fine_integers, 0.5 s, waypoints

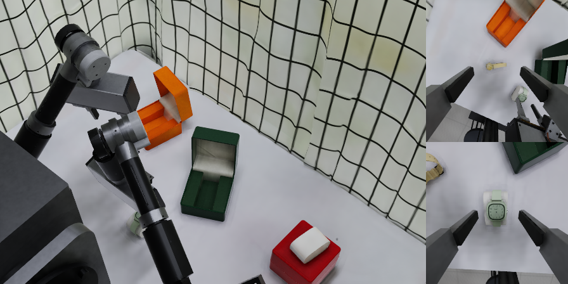R 333 67 80, 21 0 -98, 0 -100 0, 56. L 412 218 198, 23 11 -97, 42 -91 0, 64. Camera -55 -454 1092, 48 40 -78, 64 -77 0
33288,6731,7957,31221,-5,3365,5638,41151,21847,19789,-29878,-6667,-3924,6391

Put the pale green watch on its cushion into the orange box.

46799,-3776,13508,31379,5336,3742,5604,41153,21851,19796,-29877,-6670,-3929,6410
